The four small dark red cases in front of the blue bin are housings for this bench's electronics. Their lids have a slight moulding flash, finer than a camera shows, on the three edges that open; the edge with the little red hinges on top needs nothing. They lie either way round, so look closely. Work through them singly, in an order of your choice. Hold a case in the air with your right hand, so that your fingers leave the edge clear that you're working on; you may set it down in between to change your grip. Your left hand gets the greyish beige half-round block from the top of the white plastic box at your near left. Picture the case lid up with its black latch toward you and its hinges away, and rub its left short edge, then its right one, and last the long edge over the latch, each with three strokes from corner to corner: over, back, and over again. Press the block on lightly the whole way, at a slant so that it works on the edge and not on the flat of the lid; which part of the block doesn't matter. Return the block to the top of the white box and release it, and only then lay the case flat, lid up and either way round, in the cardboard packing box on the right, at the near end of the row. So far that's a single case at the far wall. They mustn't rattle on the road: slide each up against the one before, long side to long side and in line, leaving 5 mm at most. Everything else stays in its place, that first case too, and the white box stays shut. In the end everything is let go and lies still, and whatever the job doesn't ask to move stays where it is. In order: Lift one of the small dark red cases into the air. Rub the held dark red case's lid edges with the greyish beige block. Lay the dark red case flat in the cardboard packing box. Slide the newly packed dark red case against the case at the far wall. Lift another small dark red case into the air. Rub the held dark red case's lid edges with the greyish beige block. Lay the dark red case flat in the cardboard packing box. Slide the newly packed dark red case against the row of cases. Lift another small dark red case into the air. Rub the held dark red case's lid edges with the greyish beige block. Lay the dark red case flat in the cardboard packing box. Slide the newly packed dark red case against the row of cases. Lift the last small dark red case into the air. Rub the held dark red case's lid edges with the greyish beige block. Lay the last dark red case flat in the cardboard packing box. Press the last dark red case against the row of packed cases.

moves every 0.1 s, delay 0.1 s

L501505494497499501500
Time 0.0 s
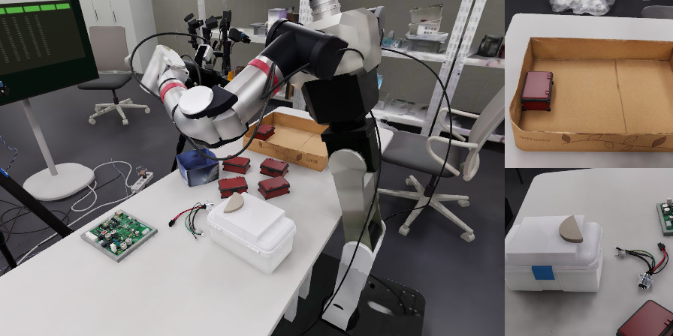C533 R527586554458533416413513548089e610583583 L471581506550536579585495448088e476570406

L502510488494497501500
L505521474487494503479
L507530462481493505479
L510541448476492507489
L512547440473490509500
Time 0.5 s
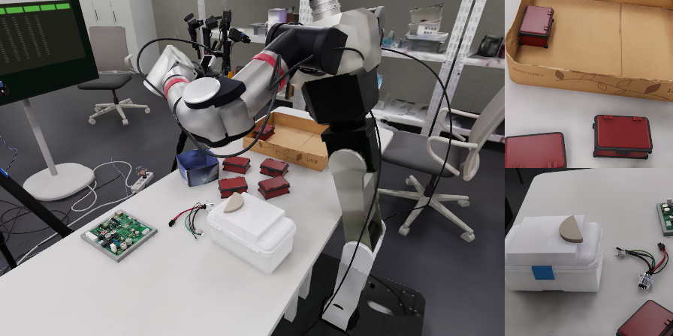C533 R527586554458533416413513548089e610583583 L473591494541556572590489458068e482561395

L513549437472491509500e526454467
L513548436473493509500e524462476
L514549436474494509500
L515548437476495509500
L515547437478497510500
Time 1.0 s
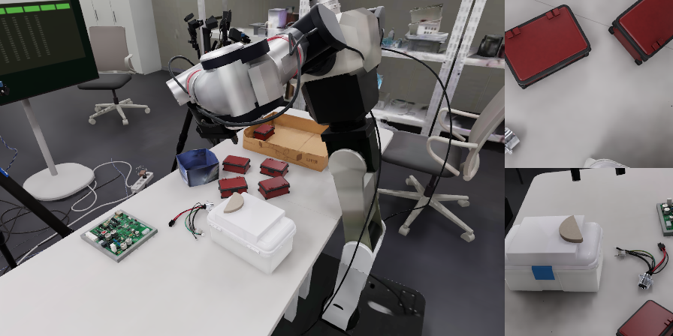C533 R527586554458533416413513548089e610583583 L479617461518590540597490478068e495544381

L515546439479499510500
L514540447483500508500
L512534455487501506500
L509524469492500504500
L507515481496500502500e513507496
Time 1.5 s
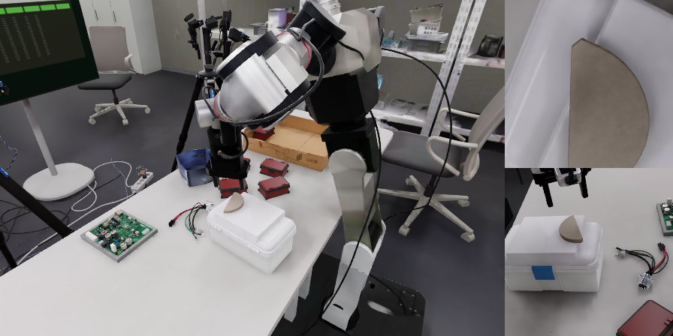C533 R527586554458533416413513548089e610583583 L485637433502599510598500481068e504543376

L503506492
L501502498
hold
hold
R500500501e501499500
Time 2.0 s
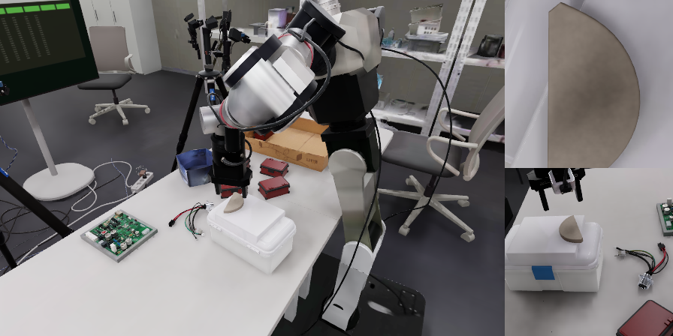C533 R527586554458533416413513548089e611582584 L486640430501600508598500481068e507544376

R499498503500502500500e503497501
R499496506500504500500e507493502
R498494509499506499500e510489504
R497492512499508499500e513485505
R497491515500509499500e515481506
R496489517500510498500e516477507
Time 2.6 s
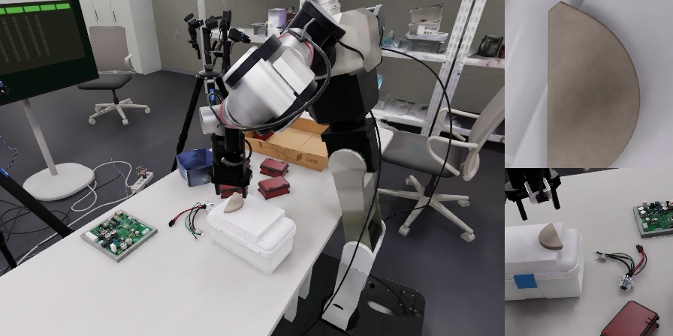C533 R526583558450533420419514557089e615577585 L486640430501600508598500481068e507544376

R494487518499511498500e516473507
R493486519500512498500e516469507
R491486521500513498500e515466507
R489485521500514498500e513462507
R487486521500514497500e509459508
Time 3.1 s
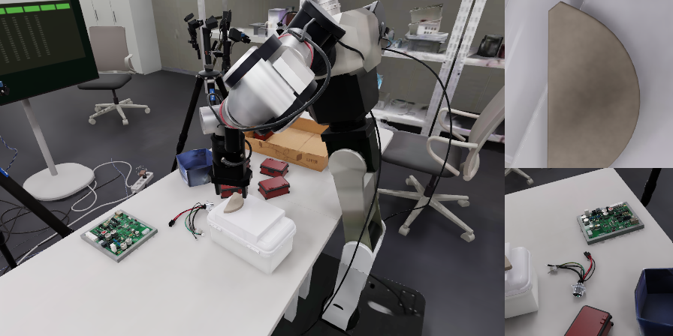C533 R521576569434534433435517574089e622561589 L486640430501600508598500481068e507544376

R484487520500513497500e504457508
R481488519501514497500e499456509
R478490517501514496500e494455508
R475494514500513495500e487456509
R472499512499513495500e481457509
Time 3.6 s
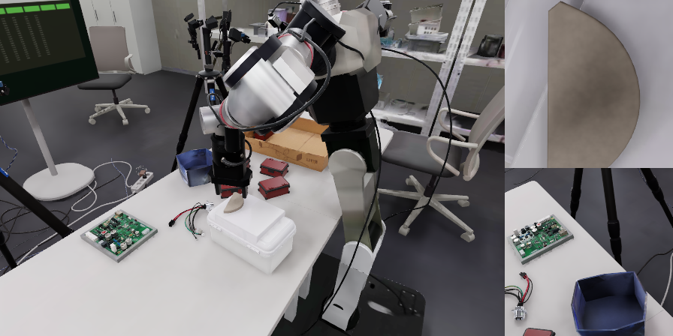C533 R510569579420538453457519588089e622539594 L486640430501600508598500481068e507544376

R471505509499513495500e475460509
R471512506500512494500e469464509
R471519502499512492500e463469509
R471526498498512491500e458475509
R474534493498511491500e455482508
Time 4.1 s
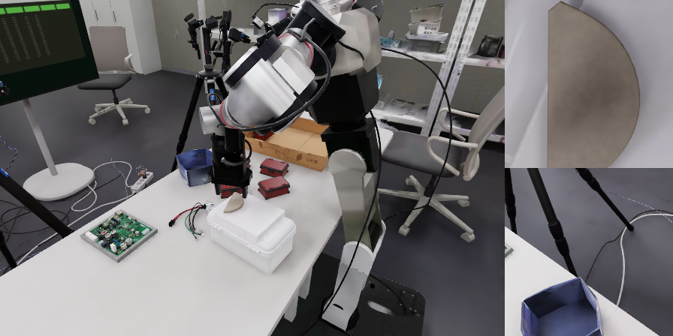C533 R494573584416546473483524595089e606520598 L486640430501600508598500481068e507544376

R478540490498511490500e452489507
R483546487498512489500e450496505
R489552482498511488500e450503504
R496556478498510487500e450511503
R503558475498510487500e452517501
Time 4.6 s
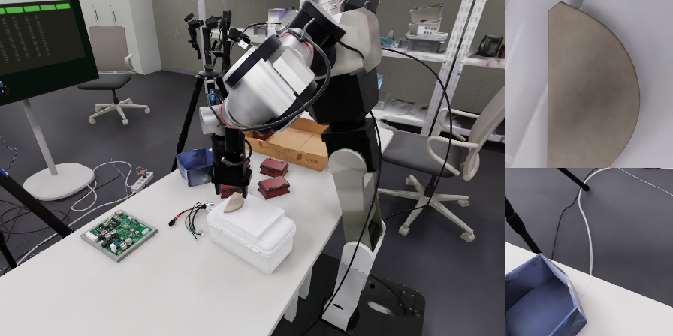C533 R484596578422561490509528596089e581517601 L486640430501600508598500481068e507544376

R510558471498509486500e454523499
R517558468499509485500e457528496
R523556466500508485500e460532494
R529552464499507485500e465535492
R533547463499506485500e470536490
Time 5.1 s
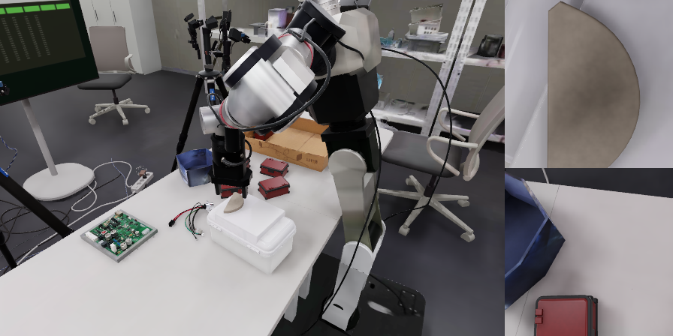C533 R492626563439579502532523592089e558530599 L486640430501600508598500481068e507544376

R536542463500505485500e473537488
R538536464501504485500e477536487
R538530464500503486500e482535486
R537524466500502487500e486533486
R536519469501501488500e489531486
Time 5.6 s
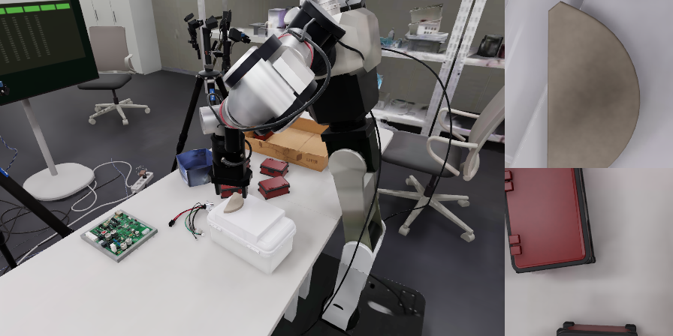C533 R511645546463592508545511589089e546548592 L486640430501600508598500481068e507544376

R533514472501500490500e491527486
R529510476500500491500e493523488
R525507480500500492500e496519489
R519505484500500494500e497516491
R514503488500500496500e498512493
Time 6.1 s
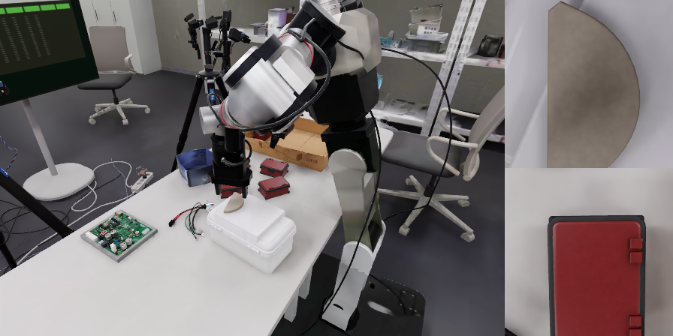C533 R526651534479597510547501588089e542560586 L486640430501600508598500481068e507544376

R508501493e498507496
R504500496e499503498
R502500499
hold
hold
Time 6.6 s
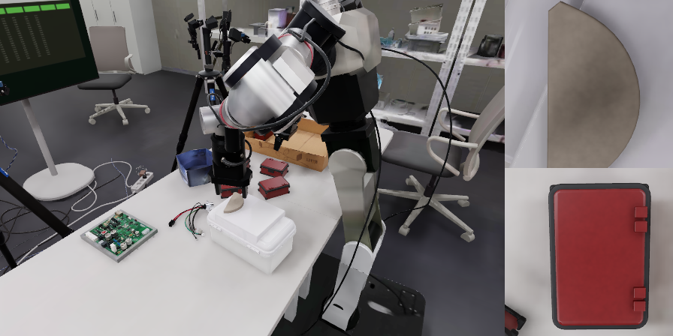C533 R529652532481598510547500588089e542564585 L486640430501600508598500481068e507544376

hold
Re510511503
Re521520506
Re526524505
Re519518503
hold
R499500502
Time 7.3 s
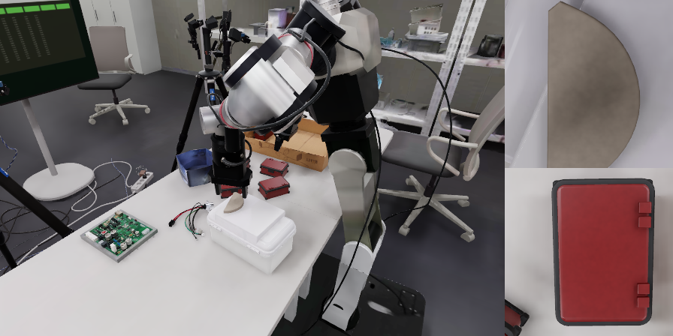C533 R530652531481598509547501588089e548570586 L486640430501600508598500481068e507544376

hold
hold
hold
hold
hold
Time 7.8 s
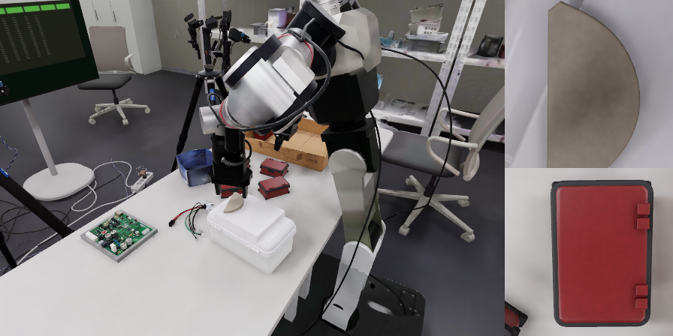C533 R529652531481598510547500588089e550571586 L486640430501600508598500481068e507544376

hold
hold
R499508502501499501500 L501503502499500500500
R498515503 L502505504498501500500
R497532503502499503500 L503511509497502501500
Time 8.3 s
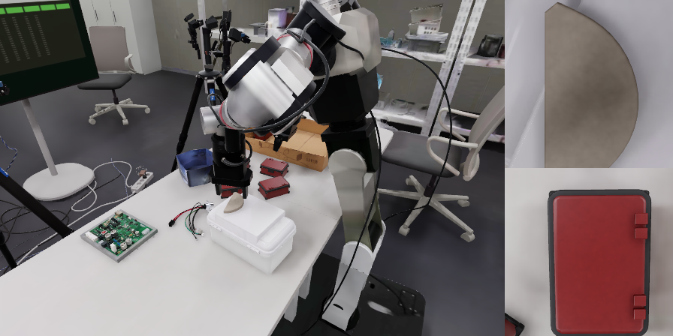C533 R529654532480597511546500589089e552573586 L486641430501600507598500480068e506546376

R494546506503499505500 L505517514497503501500
R497548506502499504500e544544488 L506518515497504501500
R496544505501500503500 L504517514497503501500
R498534505498501502500 L503514510
R501517502 L501507505
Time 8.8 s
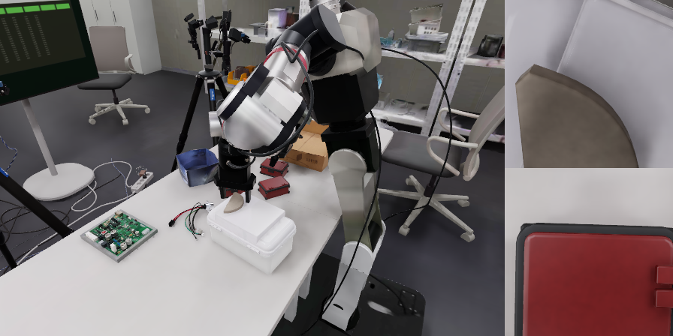C533 R525675536472595513544501590089e567588582 L488649436500600500597500475068e503559380

R499503499 Le495498501
R499500497 Le494496501
R499500497
R499500497
hold
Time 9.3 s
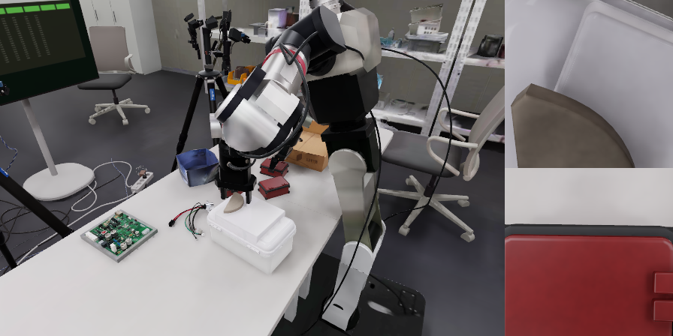C533 R525677536472595512544502590089e570590581 L489650437500600500597500475068e502560381

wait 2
L498491494502500499500
L496482489504500498500
L496478485504501499500
L497479485504501500500
L499488490
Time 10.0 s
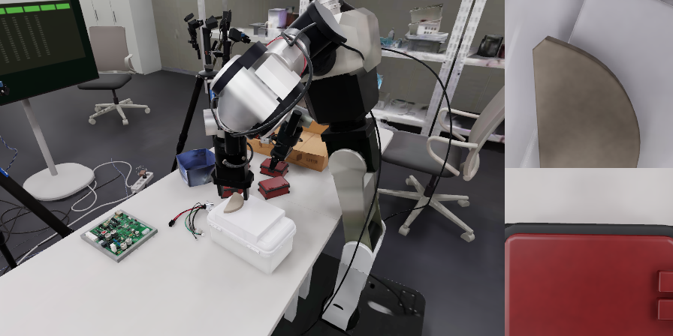C533 R525677536472595512544502590089e570590581 L487644433501600506597500476068e501548378

L501496496
hold
hold
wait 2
R500496500504498499500
R502490502505495500500
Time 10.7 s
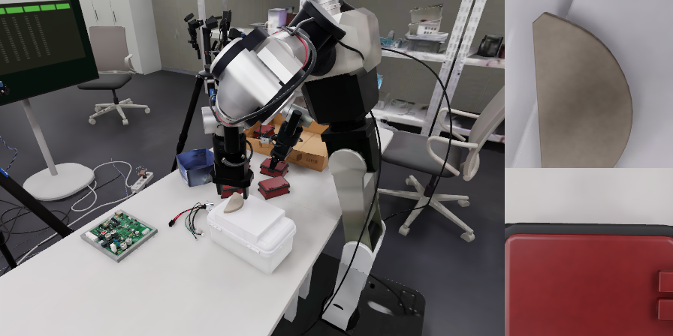C533 R525677536472595512544501590089e570590581 L487641431501600507597501475068e502541377

R501493501504497501500
R500498501
hold
hold
hold
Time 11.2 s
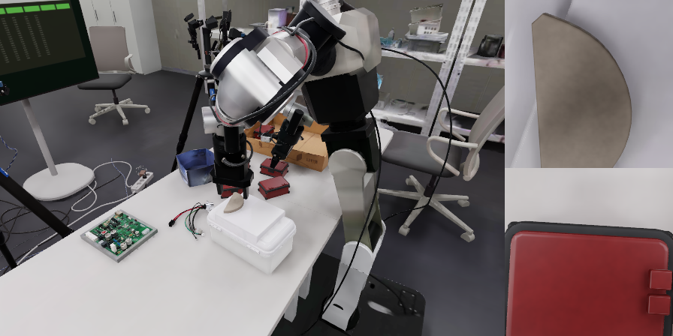C533 R525675537470594515540498591089e570590581 L487641431501600507597501475068e502541377

R501493501
R501486502
R502470506e486478517
R503456509e482468523
R502450509
R504451509
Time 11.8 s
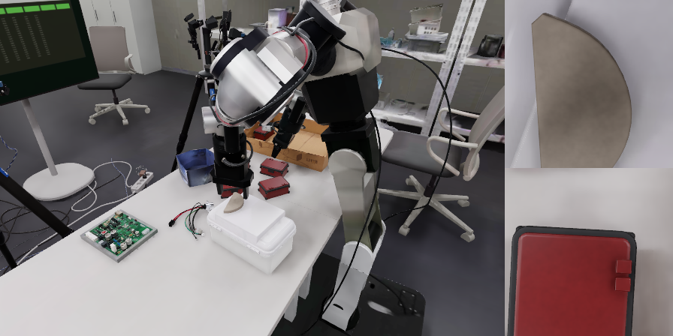C533 R527661539471594515541498591089e566582587 L487641431501600507597501475068e502541377

R502464507
R501478504e490480509
R501490502e490486505
R499497502
hold
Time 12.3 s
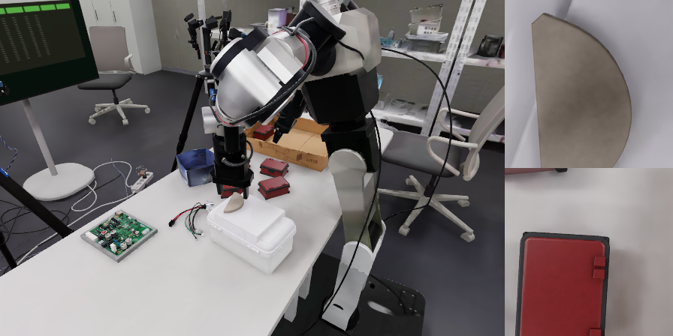C533 R527647541470594515540498591089e563573592 L487641431501600507597501475068e502541377

hold
R501500504e500496502
R500499511502498499500e500491505
R500498521505495498500e499484508
R500496531508494498500e498476511
R500493541511493498500e498469513
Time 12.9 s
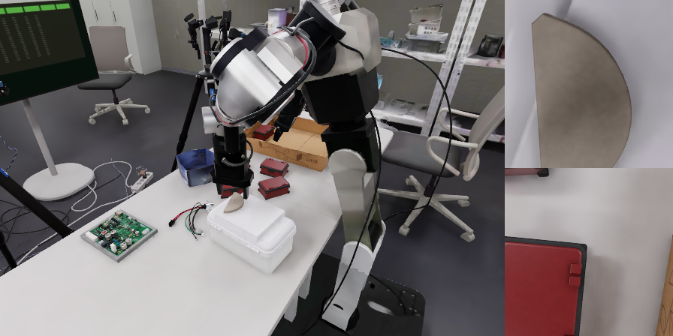C533 R528647547471594519536493593089e563568595 L487641431501600507597501475068e502541377

R499489548512492497500e501463514
R500484556513493496500e505457514
R501478562514494496500e509452513
R503473564513496496500e514449511
R505469565512498496500e521448508
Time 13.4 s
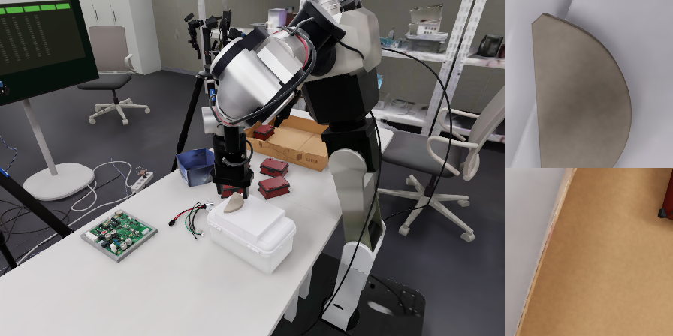C533 R528639575474589536523469592089e566547601 L487641431501600507597501475068e502541377

R508465563511500497500e527450505
R511462558509502498500e534454501
R513463550506503500500e541460498
R513465542502504502500e545467495
R514470531499505504500e548477493
